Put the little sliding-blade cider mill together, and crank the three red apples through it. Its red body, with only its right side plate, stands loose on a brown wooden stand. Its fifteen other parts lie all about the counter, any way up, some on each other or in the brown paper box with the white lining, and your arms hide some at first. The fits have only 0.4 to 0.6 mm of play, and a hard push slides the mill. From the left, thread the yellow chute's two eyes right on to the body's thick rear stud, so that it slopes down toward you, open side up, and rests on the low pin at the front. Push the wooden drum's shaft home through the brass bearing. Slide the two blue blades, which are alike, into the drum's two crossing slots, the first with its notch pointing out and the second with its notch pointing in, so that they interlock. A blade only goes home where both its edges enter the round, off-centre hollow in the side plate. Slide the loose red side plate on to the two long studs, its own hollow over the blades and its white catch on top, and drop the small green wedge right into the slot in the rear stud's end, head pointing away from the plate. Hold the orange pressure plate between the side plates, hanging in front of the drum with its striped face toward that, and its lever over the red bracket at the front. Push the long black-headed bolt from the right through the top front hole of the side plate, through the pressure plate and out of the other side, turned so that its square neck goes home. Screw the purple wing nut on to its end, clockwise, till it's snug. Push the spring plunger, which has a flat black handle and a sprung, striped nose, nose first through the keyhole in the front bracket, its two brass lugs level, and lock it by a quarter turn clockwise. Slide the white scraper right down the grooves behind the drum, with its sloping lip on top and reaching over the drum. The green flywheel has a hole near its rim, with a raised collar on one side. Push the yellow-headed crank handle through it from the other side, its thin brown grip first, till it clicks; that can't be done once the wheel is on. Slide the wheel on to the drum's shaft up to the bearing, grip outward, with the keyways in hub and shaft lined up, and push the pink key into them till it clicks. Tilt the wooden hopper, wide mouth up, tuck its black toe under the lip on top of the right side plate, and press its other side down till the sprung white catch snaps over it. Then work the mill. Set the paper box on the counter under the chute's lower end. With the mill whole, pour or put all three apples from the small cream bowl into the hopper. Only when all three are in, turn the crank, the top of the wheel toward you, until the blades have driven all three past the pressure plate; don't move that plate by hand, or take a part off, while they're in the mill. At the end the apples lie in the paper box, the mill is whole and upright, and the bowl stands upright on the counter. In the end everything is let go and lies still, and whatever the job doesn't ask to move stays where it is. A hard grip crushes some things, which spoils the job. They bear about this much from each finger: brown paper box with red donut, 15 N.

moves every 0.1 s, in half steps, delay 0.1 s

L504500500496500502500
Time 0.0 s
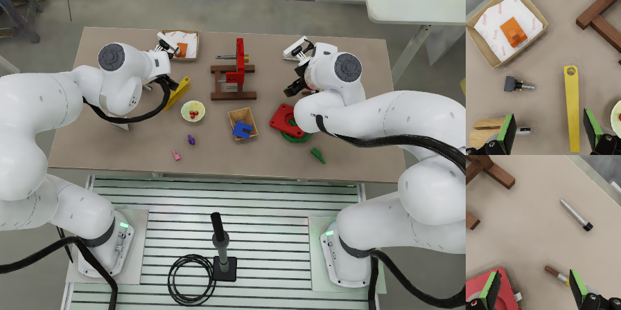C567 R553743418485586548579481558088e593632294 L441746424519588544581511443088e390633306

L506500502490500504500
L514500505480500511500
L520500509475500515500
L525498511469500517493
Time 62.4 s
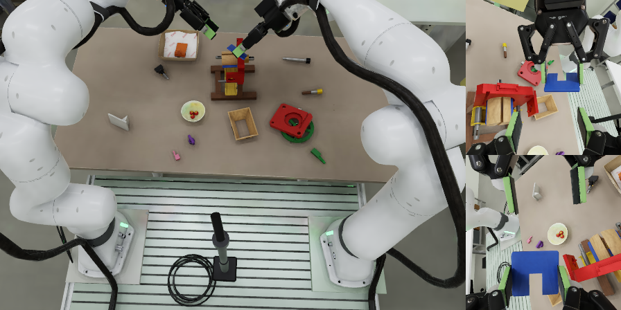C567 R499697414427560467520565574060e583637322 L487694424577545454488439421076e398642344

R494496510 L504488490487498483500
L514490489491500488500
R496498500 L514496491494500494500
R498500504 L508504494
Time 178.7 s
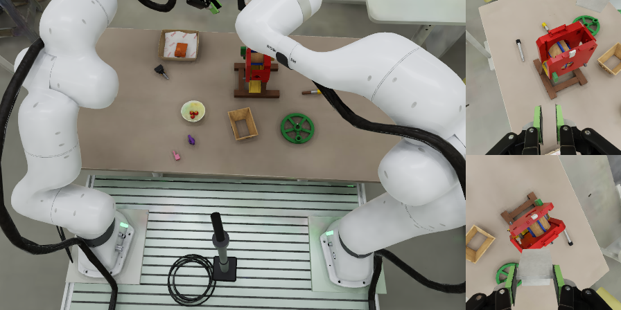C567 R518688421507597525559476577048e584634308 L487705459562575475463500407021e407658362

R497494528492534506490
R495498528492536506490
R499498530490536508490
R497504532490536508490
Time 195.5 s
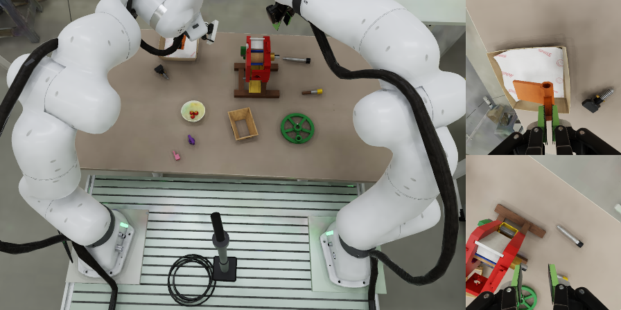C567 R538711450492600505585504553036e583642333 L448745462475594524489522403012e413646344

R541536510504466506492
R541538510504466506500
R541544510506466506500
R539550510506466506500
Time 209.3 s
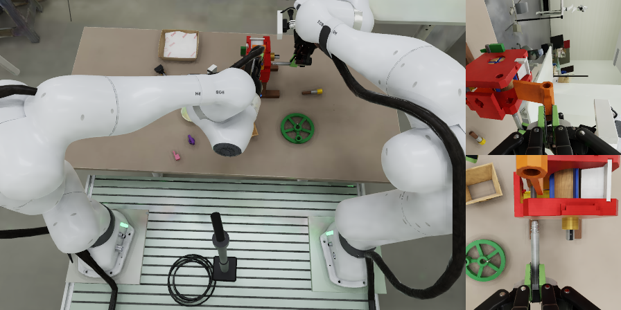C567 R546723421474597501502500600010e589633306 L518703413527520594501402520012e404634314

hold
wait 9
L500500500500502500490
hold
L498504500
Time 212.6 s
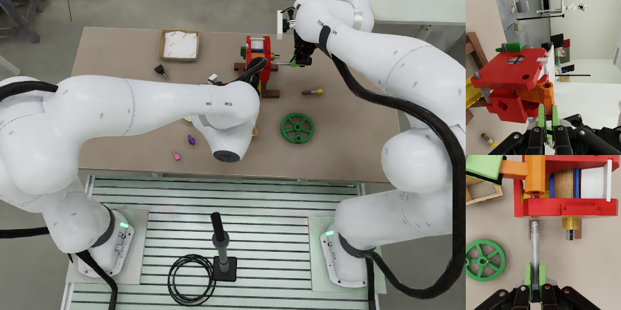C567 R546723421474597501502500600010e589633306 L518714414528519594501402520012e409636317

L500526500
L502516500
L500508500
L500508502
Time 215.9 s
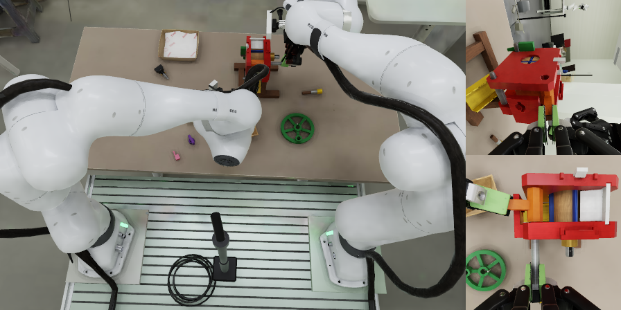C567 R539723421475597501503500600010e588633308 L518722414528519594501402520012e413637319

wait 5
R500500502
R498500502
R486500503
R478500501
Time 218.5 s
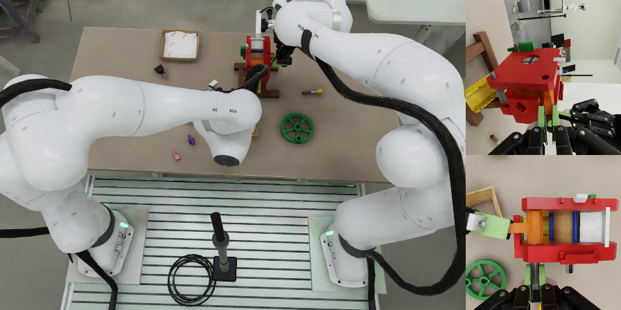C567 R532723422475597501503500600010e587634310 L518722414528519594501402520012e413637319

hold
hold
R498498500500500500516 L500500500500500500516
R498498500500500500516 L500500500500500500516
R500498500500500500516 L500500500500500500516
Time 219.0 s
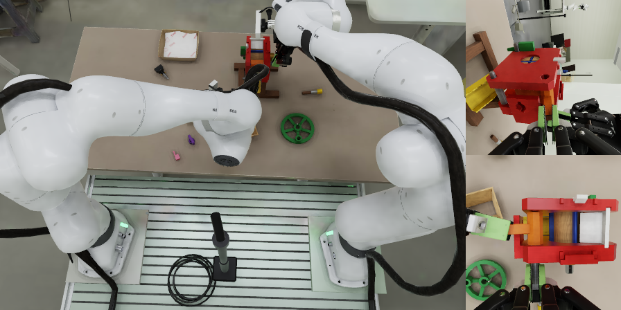C567 R532723422475597501503500600015e587634310 L518721414528519594501402519016e413637319

R508508496498498498506 L498506500498500500507
R508508498 L498506500
L498504500
hold
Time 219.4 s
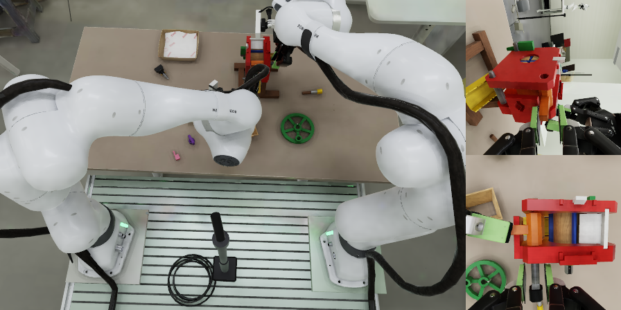C567 R532723422475597501502500600026e587634310 L518721414528519594501402519028e413637318

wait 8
R502494500 L498498494
R502488500 L495498486
R516470495500502504500 L491494470
R529454489498502508500 L488490461
R549454482499500516500 L491492472
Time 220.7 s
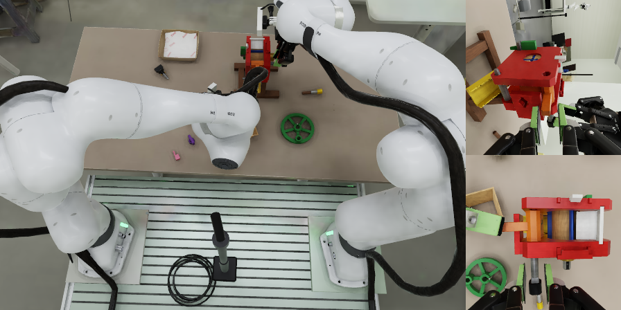C567 R534719422474597501503500600026e587633309 L517721410529520594501402520028e411636317

R557468477497500520500 L496496492
R557482479497500520500 L500500506
R557490485497500524491
R560498489497500530491
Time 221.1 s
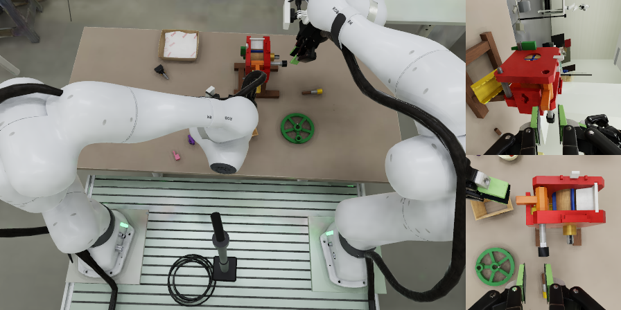C567 R546713418462592499503503600025e590632302 L516720408528519594501402520028e409635316

R550506494499500524494
R512526503499500524490
R477544515497500530490
R465560524497502528486
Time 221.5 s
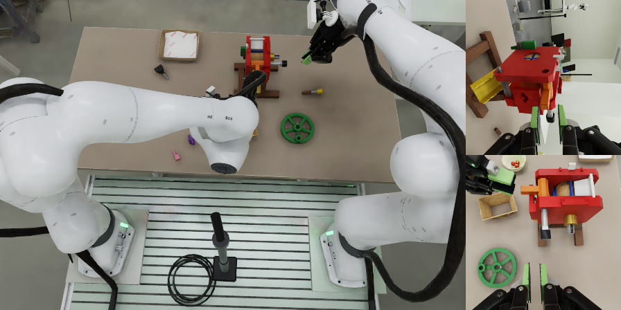C567 R552716418445584497503505600011e592632303 L516720408528519594501402520028e410636316

R463552526499502518493
R458518510500500508495
R470504505
R484502505
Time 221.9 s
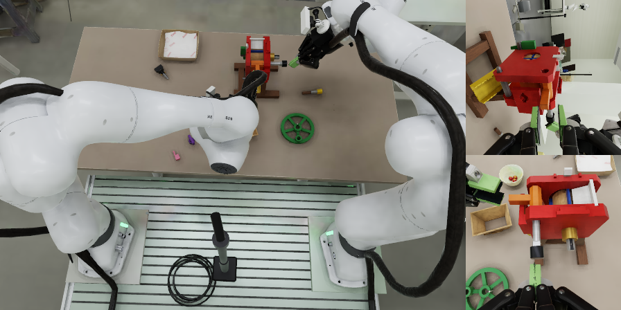C567 R545724421436577496502507600000e592633311 L516720408528519594501402520028e410636316

R476502503
R472500503
R474498503
R476500503
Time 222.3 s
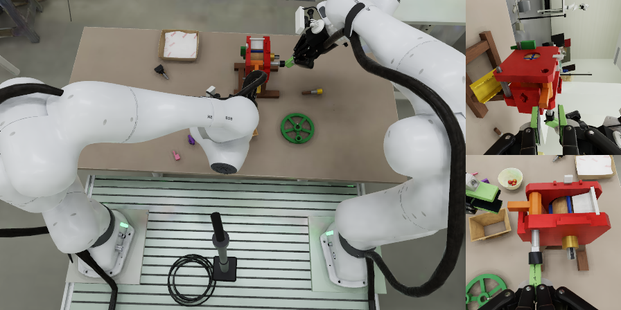C567 R541725421436577496502507600000e591634311 L516720408528519594501402520028e410636316

R484502503
R486500503
R486498503
R482500501
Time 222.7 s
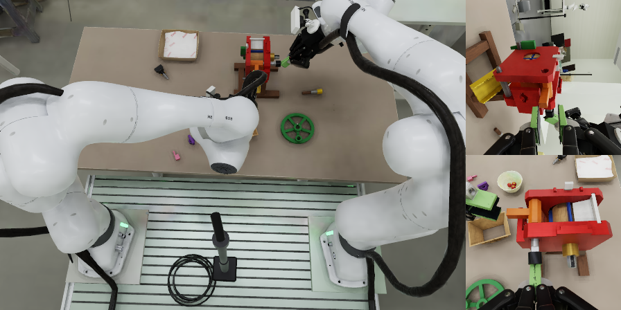C567 R538725421436577496502507600000e591634312 L516720408528519594501402520028e410636316

R484502503
R486502503
R488500503
R488498503
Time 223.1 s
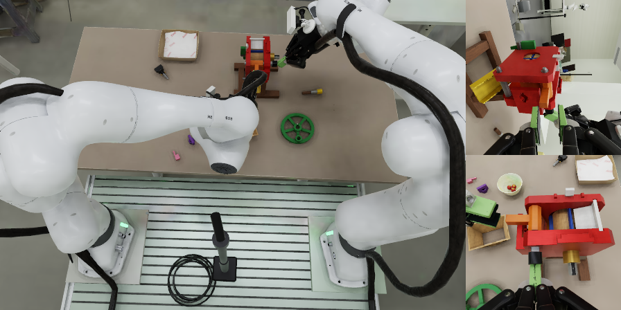C567 R535725421436577496502507600000e590634312 L516720408528519594501402520028e410636316

R492500502
R496500502
hold
hold
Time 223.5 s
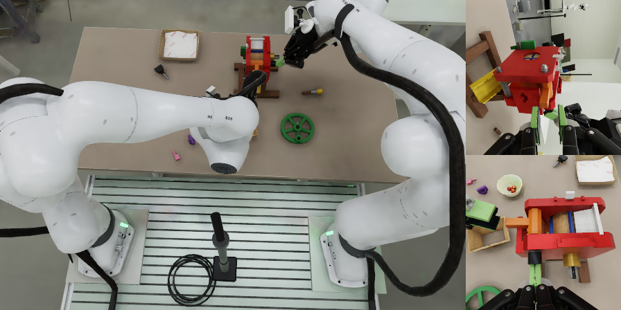C567 R534725422436577496502507600000e590634312 L516720408528519594501402520028e410636316

hold
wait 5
L496504496498496498500
L492506494496492494500
L481510489489482488500
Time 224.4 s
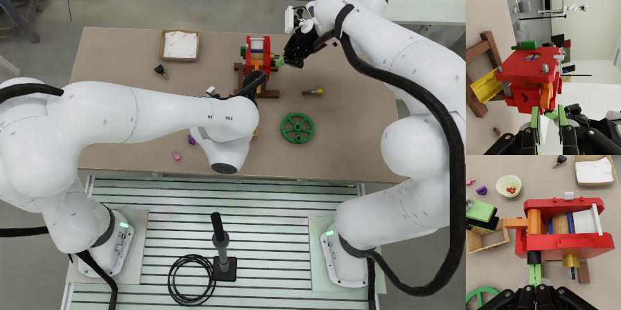C567 R534725422436577496503507600000e590634312 L516721408527520594499402521028e410636316

L473514483485474485500
L469516481483472483500
L471514479485472483500
L469516481483470481500
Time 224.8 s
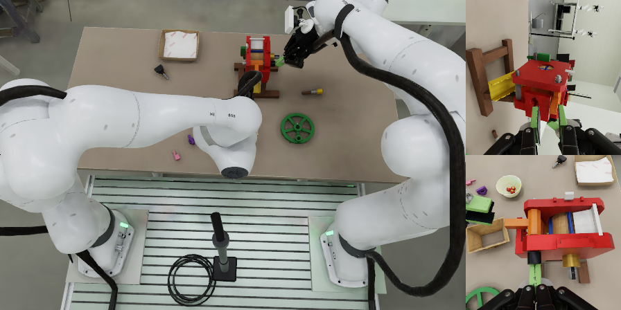C567 R534725422436577496503507600000e590634312 L511724405513527595483406529028e410636315

L469516479483470481500
L471516479483472483500
L469518481483472483500
L471516479483470481500
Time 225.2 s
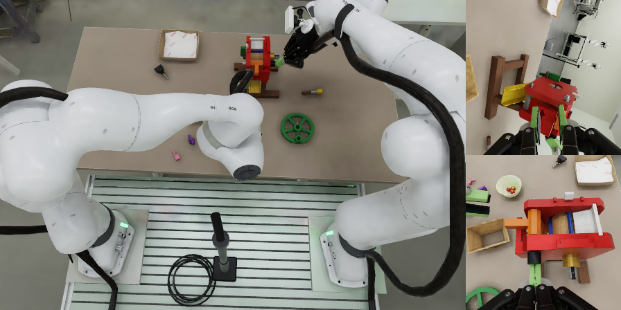C567 R534725422436577496503507600000e590634312 L504728401496539592461415534028e410636314

L469514479483470481500
L469514479483472481500
L469516479483472481500
L469516479483472481500
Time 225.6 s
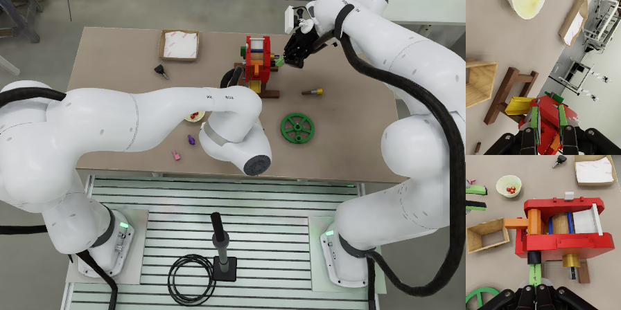C567 R534725422436577496503507600000e590634312 L498731397485549586444424533028e410635314

L471516479483472481500
L471514479483472481500
L469514481481472481500
L471516479481472481500
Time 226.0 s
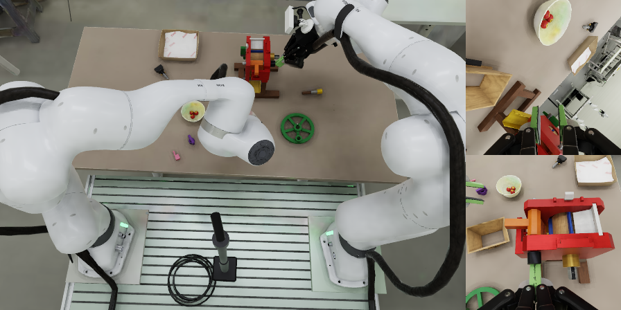C567 R534725422436577496503507600000e590634312 L492734393476562575427438528028e408635313

L471516479483472481500
L471518479483472481500
L471518479483472481500
L471516479481472479500
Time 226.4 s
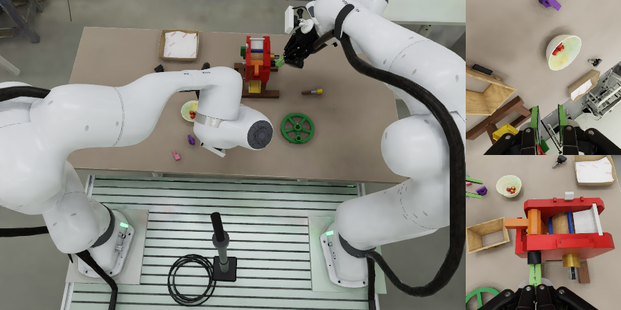C567 R534725422436577496503507600000e590634312 L486738389471574561414452517028e405634312

L471516477483474479500
L471516477483474479500
L471518479483472479500
L473516479481472479500
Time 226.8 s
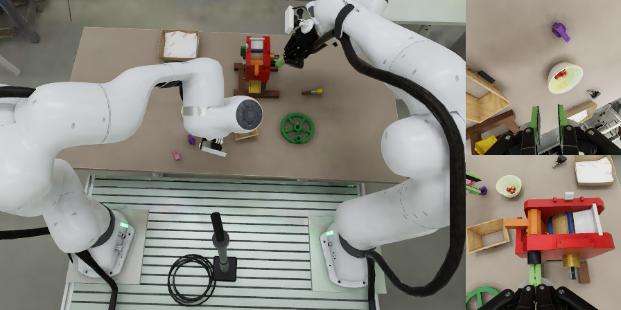C567 R534725422436577496503507600000e590634312 L480741385471584546406466503028e400633311

L473516479483474479500
L473516477483474479500
L473516477483472479500
L473516479483472479500
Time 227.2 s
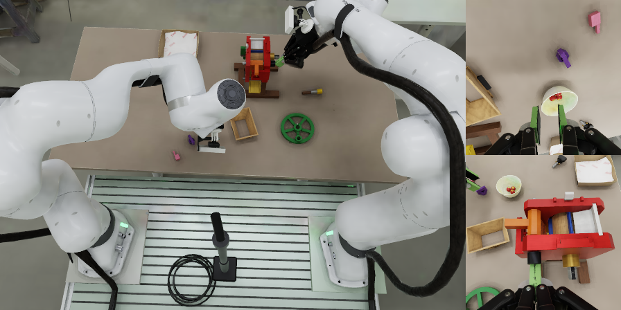C567 R534725422436577496503507600000e590634312 L474745381478594527403482484028e394633308

L475516479483472479500
L475516477483472479500
L477514481485476481500
L485508489491486486500
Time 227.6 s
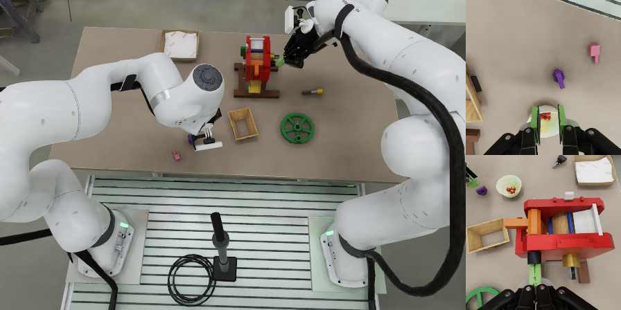C567 R534725422436577496503507600000e590634312 L469748377486598514406491467028e389633307

L489506488491488488500
L489506488491486488500
L488506491491488488500
L488506493494490490500
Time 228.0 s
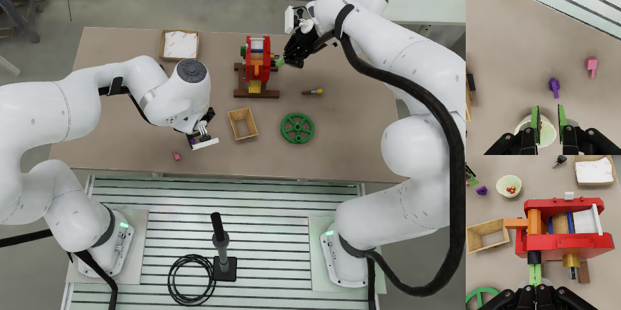C567 R534725422436577496503507600000e590634312 L466750375492599506409496458028e385633305

L496502494496494494500
L496504494496492494500
L494504492496490492500
L490504492494490490500
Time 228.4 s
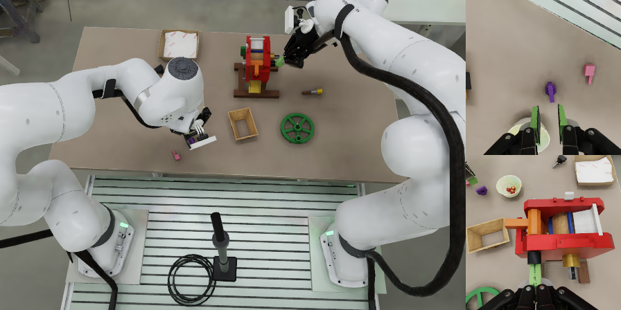C567 R534725422436577496503507600000e590634312 L464751374496600502412498452028e383633304

L494502496496496492500
hold
hold
hold
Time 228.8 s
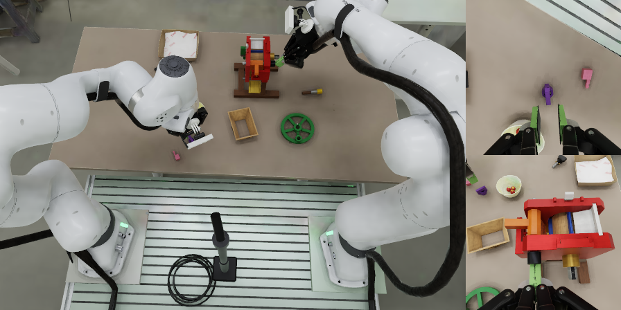C567 R534725422436577496503507600000e590634312 L463751373499600500414499449028e382633303

hold
hold
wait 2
L500508500
L500518500
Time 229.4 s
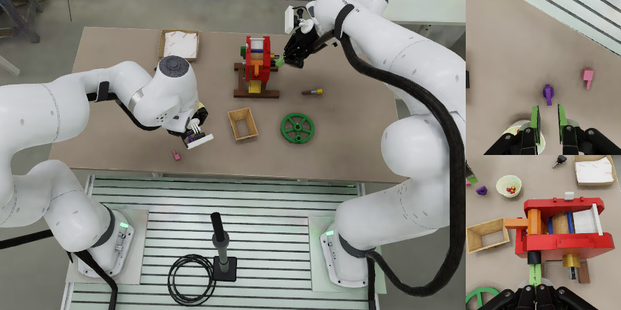C567 R534725422436577496503507600000e590634312 L463751373500600500414500450028e382633304

L500532500
L500534502
L500530502
L500520502
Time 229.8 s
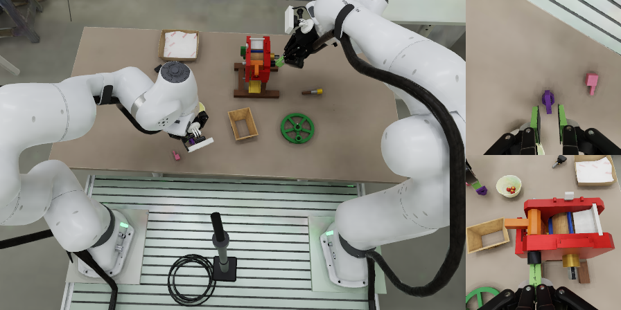C567 R534725422436577496503507600000e590634312 L463757373500600500414500450028e384633306

L500516500
L500514500
L500514500500500498500
L500514502
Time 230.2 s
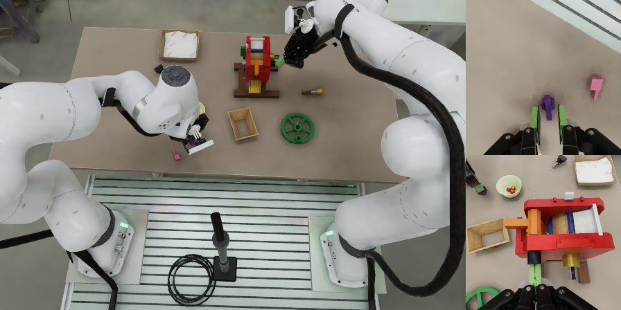C567 R534725422436577496503507600000e590634312 L463761373500600500414500450028e387633307

L500512502
L500510502
L500510500
L500506500
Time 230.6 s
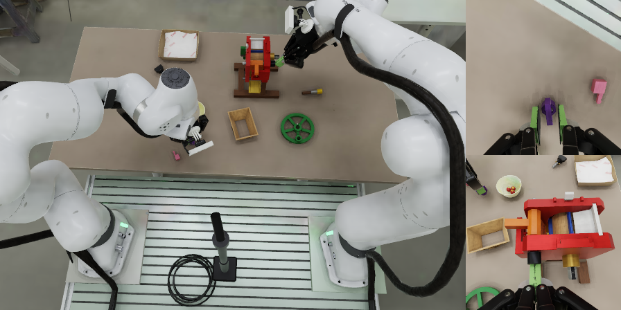C567 R534725422436577496503507600000e590634312 L463763373501600500414500450028e388633308

hold
hold
hold
L500498500500500500473
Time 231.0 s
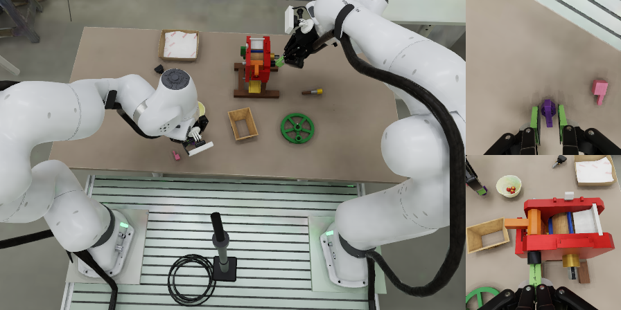C567 R534725422436577496503507600000e590634312 L463764373501600500414501450028e388633308

L500500500500500500473
L500500500500500500475
L500500500500500500486
L500500500500500500493
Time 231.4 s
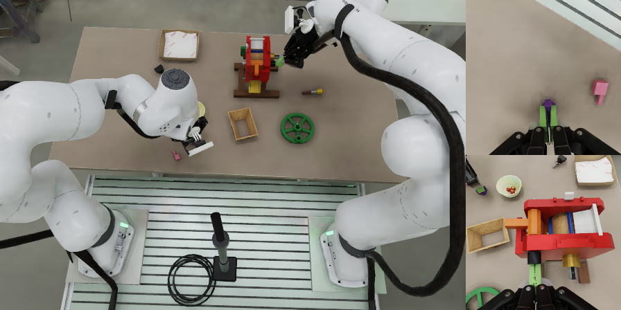C567 R534725422436577496503507600000e590634312 L463764373501600500414501450007e388633308

L500500500500500500493
L500500500500500500493
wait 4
L500494500
L500490500
L500468500
L498452500
L498446498
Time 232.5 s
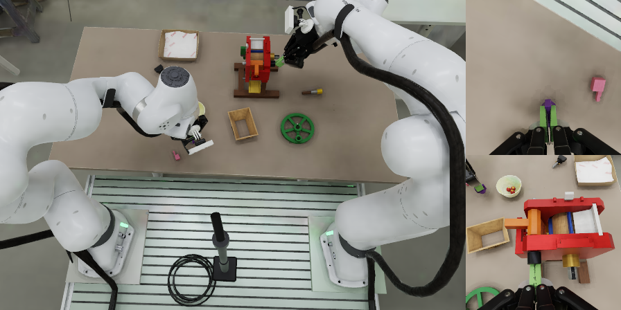C567 R534725422436577496503507600000e590634312 L463758373501600500414501450007e386633306

L498454498
L500478498
L500494500
hold
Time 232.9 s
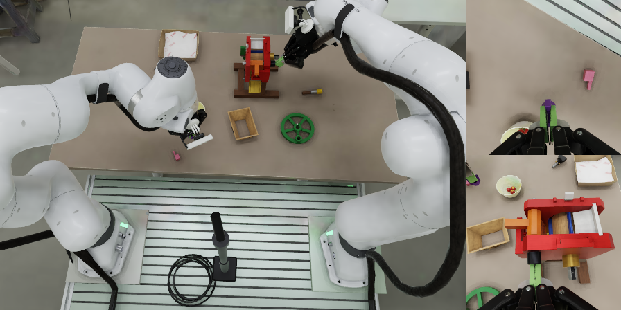C567 R534725422436577496503507600000e590634312 L463752373501600500414501450007e382633303

hold
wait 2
L502496502498496502493
L502492502496492506493
L504482502493482512493
